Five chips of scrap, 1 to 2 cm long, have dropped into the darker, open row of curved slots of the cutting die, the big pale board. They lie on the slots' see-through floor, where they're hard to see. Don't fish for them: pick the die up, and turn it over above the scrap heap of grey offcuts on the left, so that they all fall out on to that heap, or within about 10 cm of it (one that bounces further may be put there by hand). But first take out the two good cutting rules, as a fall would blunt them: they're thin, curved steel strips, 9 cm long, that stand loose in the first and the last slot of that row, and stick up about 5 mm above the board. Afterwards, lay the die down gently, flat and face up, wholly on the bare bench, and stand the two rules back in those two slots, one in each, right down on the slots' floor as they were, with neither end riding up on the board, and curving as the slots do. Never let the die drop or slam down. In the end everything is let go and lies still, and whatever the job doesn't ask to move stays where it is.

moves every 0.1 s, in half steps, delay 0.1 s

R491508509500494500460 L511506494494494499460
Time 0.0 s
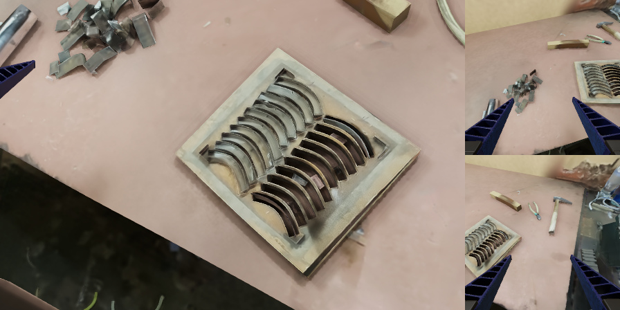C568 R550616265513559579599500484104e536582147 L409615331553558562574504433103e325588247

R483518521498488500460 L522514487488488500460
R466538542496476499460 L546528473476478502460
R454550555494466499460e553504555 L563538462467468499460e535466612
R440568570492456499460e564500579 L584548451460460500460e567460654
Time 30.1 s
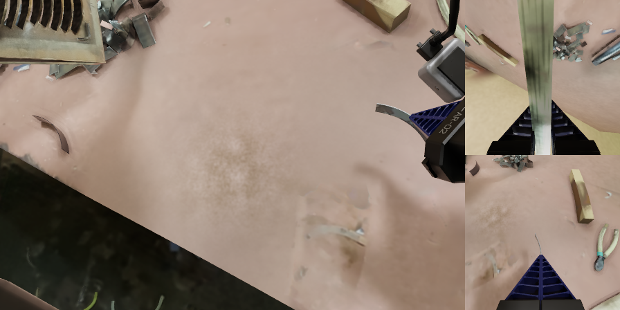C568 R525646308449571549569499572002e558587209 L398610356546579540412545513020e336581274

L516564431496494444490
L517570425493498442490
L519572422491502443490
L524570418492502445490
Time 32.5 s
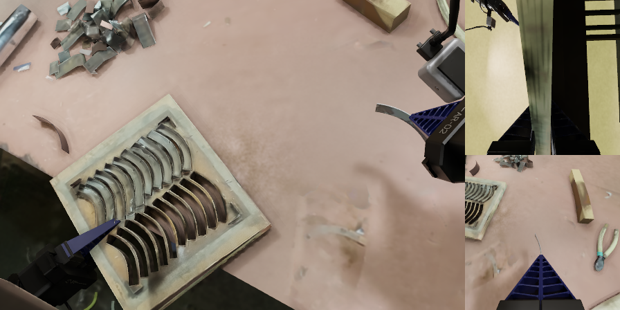C568 R525646308449571549569499572002e558587209 L425672286581501559499600500020e357634189

L509502491
L509502491
L509502491
L506500489
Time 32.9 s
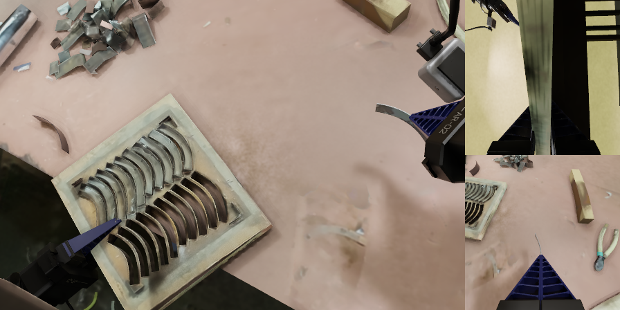C568 R525646308449571549569499572002e558587209 L426672286581500558500600500020e356635190

L506500489
L506500489
L505500491
L503500493
L501500496
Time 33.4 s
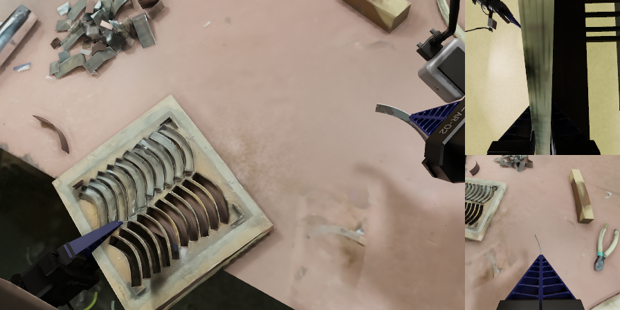C568 R525646308449571549569499572002e558587209 L426672285582500558500600500020e356634190

hold
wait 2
L500500500500500500521
L500500500500500500521
L500498502500498498518
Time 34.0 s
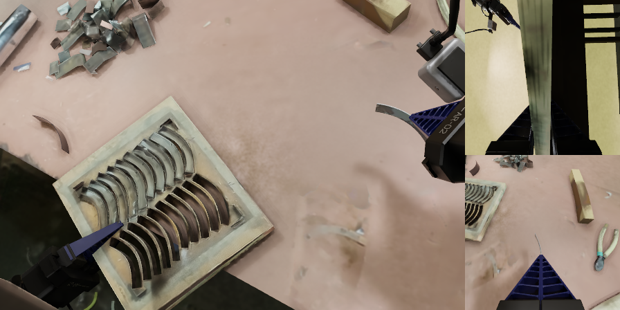C568 R525646308449571549569499572002e558587209 L426672284582501557499600499029e356634190

hold
hold
hold
hold
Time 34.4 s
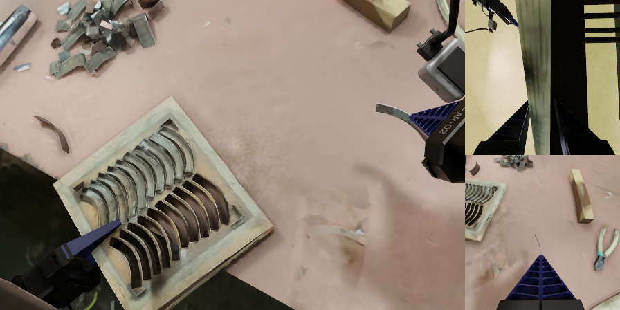C568 R525646308449571549569499572002e558587209 L426672284582500558500600499040e356634190

L491500495
L482500489
L462502475
L446502466e483460492
L438506461499504506500e466450501
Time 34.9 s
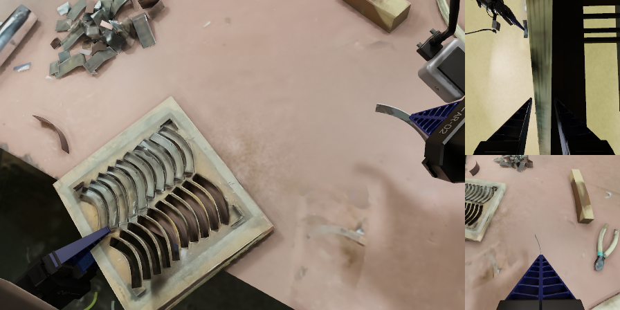C568 R525646308449571549569499572002e558587209 L421671281581499558501600500040e356631189

L439508459496512511500
L453504469493522519500
L466502479490530526500
L485498492489540534460
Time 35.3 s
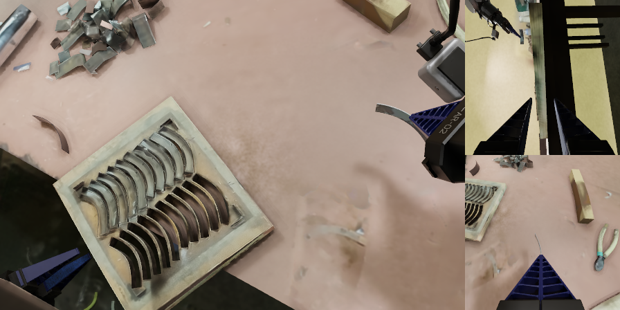C568 R525646308449571549569499572002e558587209 L411672274587509548491600496040e346620193

L494498499488548538460
L503494504491546534474
L507496507492538529493
L516498512493526521500
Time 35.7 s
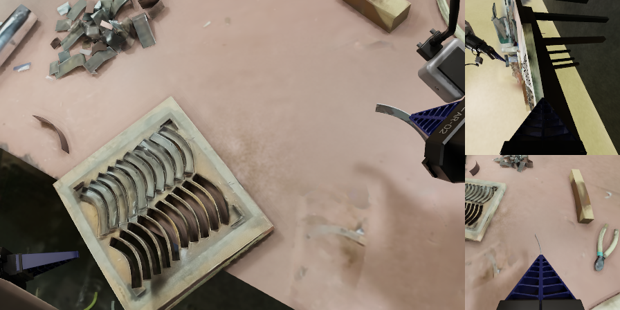C568 R525646308449571549569499572002e558587209 L409672274592534519466594494000e331606210

L522498513496518515500
L533498519500514510500
L542496526501512508500
L551496531502514512500
